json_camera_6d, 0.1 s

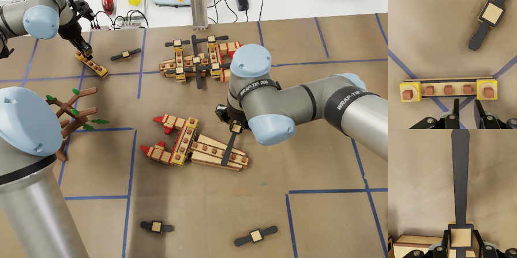R 131 -5 761, 6 42 91, 93 31 -21, 30. L -396 -275 920, 7 41 91, 74 59 -32, 20. Camera 786, -7 -41 -91
{"right": {"position": [0.131, -0.005, 0.761], "rotation": [0.367, -0.855, 0.366, 0.928, 0.310, -0.207], "gripper": 0.030}, "left": {"position": [-0.396, -0.275, 0.920], "rotation": [0.665, -0.698, 0.264, 0.744, 0.588, -0.318], "gripper": 0.020}}

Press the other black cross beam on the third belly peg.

{"right": {"position": [0.048, 0.030, 0.746], "rotation": [0.336, -0.867, 0.367, 0.940, 0.283, -0.193], "gripper": 0.000}, "left": {"position": [-0.417, -0.290, 0.929], "rotation": [0.632, -0.723, 0.278, 0.772, 0.557, -0.306], "gripper": 0.021}}
